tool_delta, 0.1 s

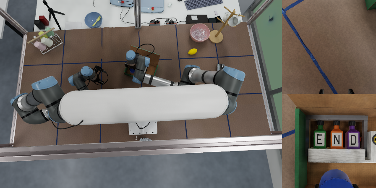R -90 1530 608, 0 100 0, 94 0 -34, 57. L -390 1500 477, 8 100 4, 86 -5 -51, 46. Camera 1628, -1 97 23, 100 1 0

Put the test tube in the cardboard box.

R498499500500500500460 L439483505494506552507
